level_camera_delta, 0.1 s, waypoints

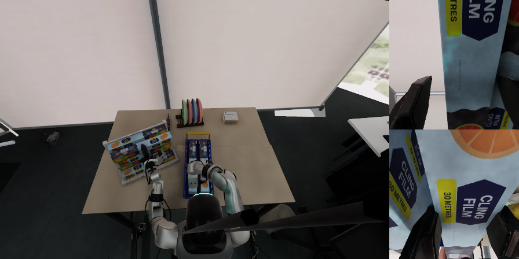R 4 913 420, 1 93 36, -100 1 -1, 37. L -261 808 495, -46 1 89, 0 100 -2, 61. Camera 1020, 1 79 62, 100 -2 0

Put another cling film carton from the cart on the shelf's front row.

R500500500500499499491 L500501500500500500501
